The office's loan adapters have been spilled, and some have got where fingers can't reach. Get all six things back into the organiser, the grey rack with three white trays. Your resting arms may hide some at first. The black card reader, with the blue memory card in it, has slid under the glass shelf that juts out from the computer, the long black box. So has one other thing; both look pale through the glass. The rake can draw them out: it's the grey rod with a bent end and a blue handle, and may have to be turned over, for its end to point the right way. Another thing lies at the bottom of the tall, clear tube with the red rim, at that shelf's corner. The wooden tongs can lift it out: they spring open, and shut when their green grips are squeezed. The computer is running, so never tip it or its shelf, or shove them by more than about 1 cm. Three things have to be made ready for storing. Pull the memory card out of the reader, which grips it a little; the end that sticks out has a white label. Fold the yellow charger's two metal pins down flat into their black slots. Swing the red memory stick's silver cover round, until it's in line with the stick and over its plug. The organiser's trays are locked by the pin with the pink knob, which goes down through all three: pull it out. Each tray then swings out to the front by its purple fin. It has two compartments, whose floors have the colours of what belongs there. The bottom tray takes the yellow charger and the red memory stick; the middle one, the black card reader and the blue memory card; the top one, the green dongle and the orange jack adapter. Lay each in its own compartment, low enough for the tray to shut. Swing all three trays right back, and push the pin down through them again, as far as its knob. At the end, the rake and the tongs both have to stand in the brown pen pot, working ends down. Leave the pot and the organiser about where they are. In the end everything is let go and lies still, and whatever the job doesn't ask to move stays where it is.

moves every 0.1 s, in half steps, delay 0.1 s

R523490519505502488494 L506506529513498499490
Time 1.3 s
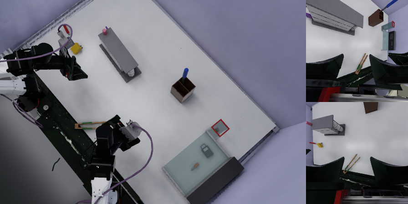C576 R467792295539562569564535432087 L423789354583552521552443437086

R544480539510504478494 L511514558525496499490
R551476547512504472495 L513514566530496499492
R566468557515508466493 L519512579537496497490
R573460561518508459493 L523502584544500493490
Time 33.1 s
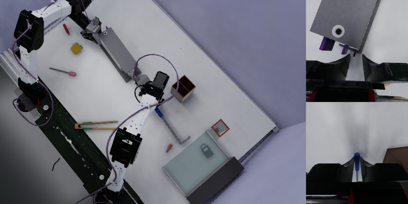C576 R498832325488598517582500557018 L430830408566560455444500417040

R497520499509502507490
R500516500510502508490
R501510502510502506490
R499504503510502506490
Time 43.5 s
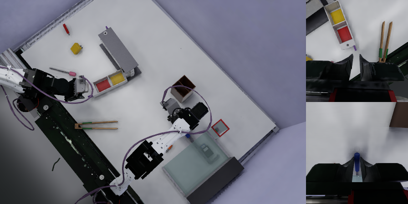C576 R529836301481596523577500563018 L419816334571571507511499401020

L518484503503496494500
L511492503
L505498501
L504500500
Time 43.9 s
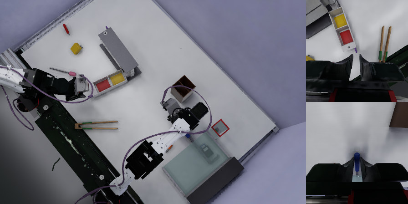C576 R529836301481596523577500563018 L421814335572569509513500401020

L504500500
R494500506 L496502528501494497510
R488500512 L484506556501486495510
R484500516 L475508580502482492507
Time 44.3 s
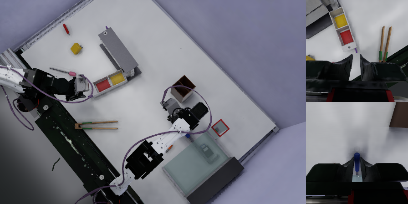C576 R529836301481596523577500563018 L421814336573568511515500401026

R486500515 L474516562502488496500
R482500520 L471526557503494501510
R477500525 L471530557502496503510
R474500527 L464534572503492501508
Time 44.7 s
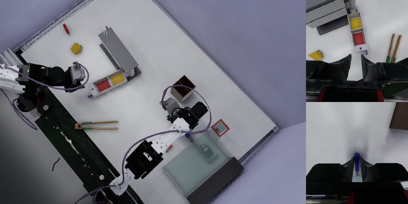C576 R528836302481596522577501564018 L418812348574563521527500404035

R479500524 L470528552
R479500524 L475526545502500499511
R479500524 L477526548502500499511
R478500527 L472528567502494496508
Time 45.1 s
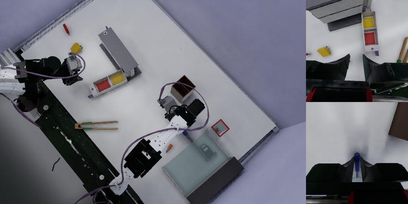C576 R525836304480596522577502564018 L413814359573562529537501407045

R482500525 L477526548
R478500529 L483522542502500496515
R475500536 L483520547501500495515
R470500543502504499490 L477524567503494494510
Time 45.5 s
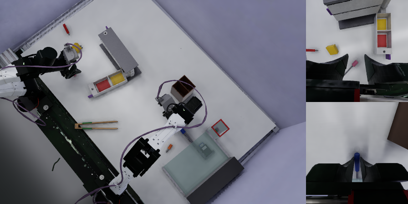C576 R523836307480595522577502564018 L409815371571559538546501411063

R474500538 L482526548
R473500537 L486526543501502497500
R474500538 L488522547501502495500
R471500542503504501490 L479524568502496492500
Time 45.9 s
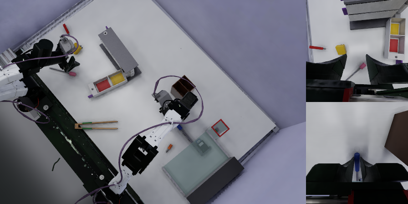C576 R519836311480595522577502564018 L405816381569557545554501416064

R476500537 L484522549501500495500
R469500542 L491518540503504494500
R461500548 L495514540505504493500
R454500560 L493516539502502492500
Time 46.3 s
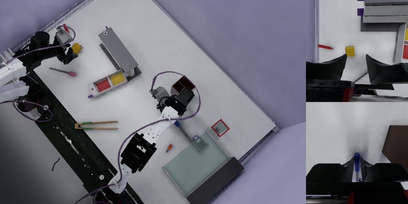C576 R516836315479595522577502564018 L401818391566556550560501420064

R446500566 L491516536503500494500
R446500566 L498510520503506494500
R449500563503504501490 L503508510503508494500
R454500557 L503510505501508497500
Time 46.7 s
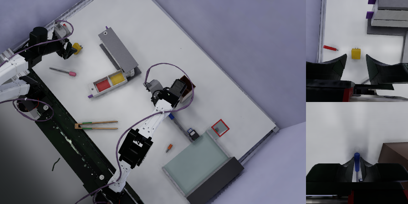C576 R509835324479595523576501565018 L399819398565554554564500423064

R458500550 L503512501501508497500
R464500542 L502512499499508498500
R467500535 L501510497499508498500
R471502526 L503510494499508498500
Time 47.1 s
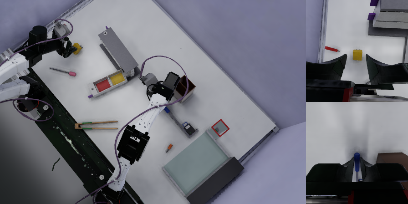C576 R504835331479595524576500565018 L399819400565553555565500424064

R474502522 L504510491499508498500
R479502515 L505510493499508498500
R479502515 L504510491499508498500
R479502515 L504510491499508498500
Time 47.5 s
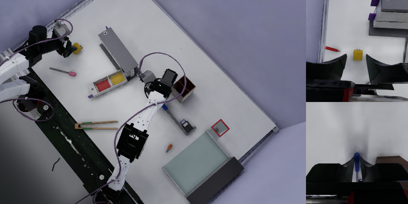C576 R502835334479595524577501564018 L399819400565552555565500424064

R480502514 L504512491497508499500
R480502514 L503512489497508499500
R479502512 L503512489497508499500
R482502513 L503512489497508499500
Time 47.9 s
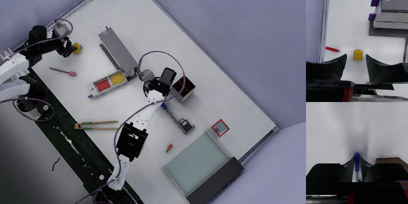C576 R501835335479595524577501564018 L399819400565552555565500424064

R481502511 L503510489497508499500
R483502510 L503512489497508499500
R483502507 L504512491497508499500
R485502506 L502512492497506499500
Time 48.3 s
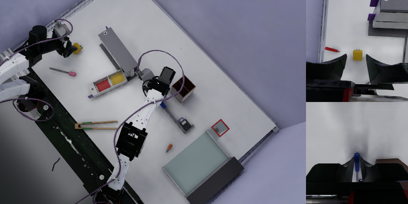C576 R500835336479595524577501564018 L399819400566552555564500423064

R488502507 L502512492497506499500
R488502507 L500510493
R487502505 L500510493
R487502505 L500510493
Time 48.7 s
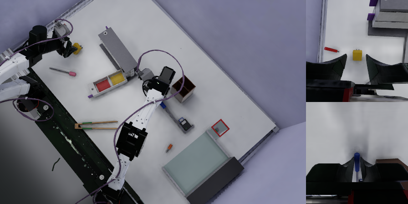C576 R500835336479595524577501564018 L399819400566552554564500423064

R487502505 L500510493
R487502505 L500510493
R487502505 L500510493
R487502505 L500510493
R489502504 L500510493
R493502504 L500510493
L500510493
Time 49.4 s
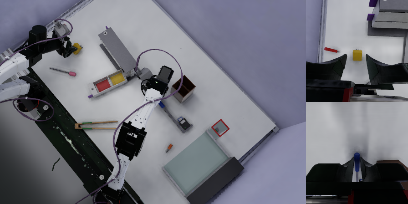C576 R498835337479595524577501564018 L399819400567552554563500422064

R504502500 L500510493
R506502499 L500506496
R506502499
R506502499
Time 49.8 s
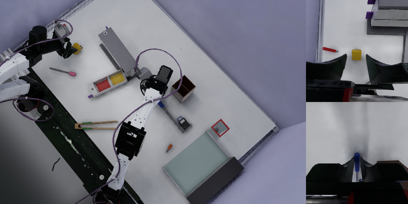C576 R498835337479595524577502564018 L399820399567552552562499421064

R506502499
R506502499
R506502499
R506502499
R506502499
R506502499
R504502500
R509496492 L498520501
R514492485 L498540501
R514470485 L499558503
R511448484 L500560504502502499500
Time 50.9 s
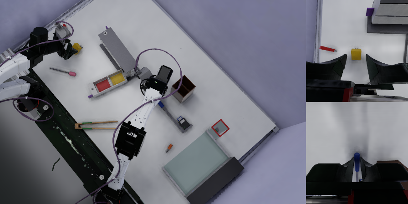C576 R498835337479595524577501563018 L399827398567555550562498421064

R511420484 L504532511508502498500
R511398491 L507506517511502496500
R507386489508502498490 L508486518513502495500
R503388482512506500490 L507486517510502494500
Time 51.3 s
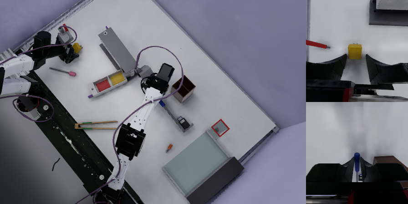C576 R499827338480595525578500563018 L398833398566556550562498421064

R495390473519514501490 L505492509505502497500
R496368477534522499490 L502498503
R495380484534520499490 L501496502
R496374498543522498490 L501496502
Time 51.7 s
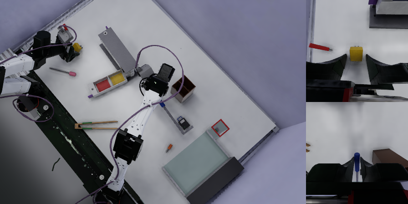C576 R499817334482594530581497558018 L399832399567553551561499421064

R499384505546524499490 L501496502
R497420502535520500490 L501496502
R498408501539522500490 L501496502
R500392507546526499490 L501496502
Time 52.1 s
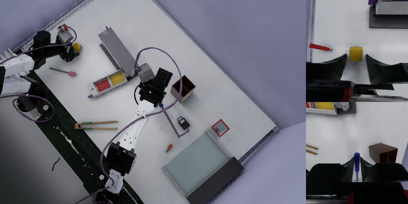C576 R498804333487588545587488548018 L399832399567553551561499421064

R499408505538520498490
R500390504545522497490 L501496502
R501384506548524495490
R501410502540520497490
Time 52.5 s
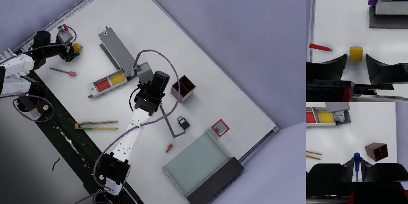C576 R497794333493581559591481536018 L399832399568553551561499421064

R504396502544522495490
R511386507547526493490
R512408505538522494490
R514402504543524494490
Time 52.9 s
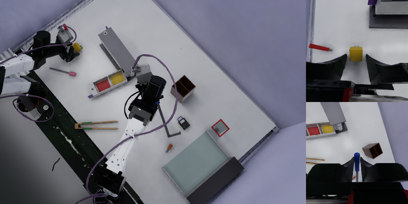C576 R496783333501570572595477521018 L399832399568553551561499421064

R516400504548526491490
R520402502553532492490
R523394503557534490490
R527386507561536490490
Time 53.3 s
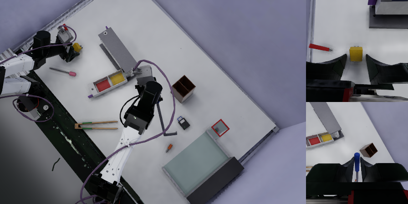C576 R498777332510560579596474507018 L399832399568553551561499421064

R528386509563536489490
R527388510563536489490
R526388508565536488490
R527384507565536488490
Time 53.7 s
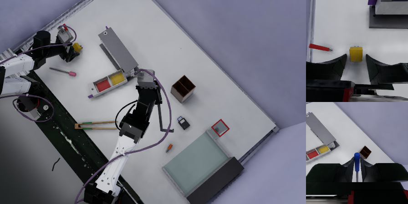C576 R501769333525543587595473486018 L399832399568553551561499421064

R530380503566536487490
R531374501566538487490
R530374496567538488490
R528374493567538488490
